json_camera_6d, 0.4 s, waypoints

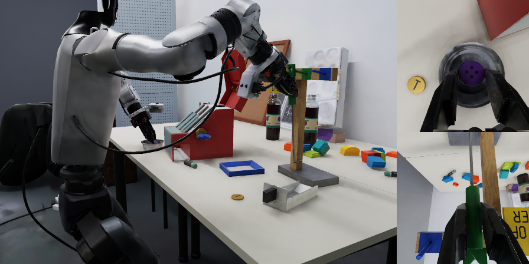R 205 -87 693, 66 64 38, -36 -18 92, 16. L -154 24 1064, 50 86 12, -7 18 -98, 30. Camera 259, -1 -98 -19
{"right": {"position": [0.205, -0.087, 0.693], "rotation": [-0.655, 0.747, -0.114, -0.361, -0.176, 0.916], "gripper": 0.016}, "left": {"position": [-0.154, 0.024, 1.064], "rotation": [0.866, -0.478, -0.148, -0.071, 0.175, -0.982], "gripper": 0.030}}

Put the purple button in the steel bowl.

{"right": {"position": [0.209, -0.086, 0.695], "rotation": [-0.665, 0.737, -0.120, -0.361, -0.176, 0.916], "gripper": 0.000}, "left": {"position": [-0.156, 0.027, 1.065], "rotation": [0.871, -0.472, -0.137, -0.062, 0.170, -0.983], "gripper": 0.026}}
